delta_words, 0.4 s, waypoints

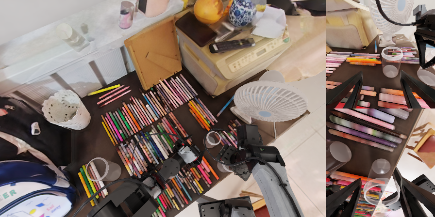R 258 723 63, -1 100 1, 77 1 -64, 78. L 133 719 138, 73 19 66, 66 5 -75, 74. Camera 793, 0 93 38, 100 0 0

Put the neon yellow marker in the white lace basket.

R left 1 up 53 away 9 tipaway 1 tipright 2 open 1 L left 52 down 9 away 54 tipnear 2 ccw 7 tipleft 16 close 10
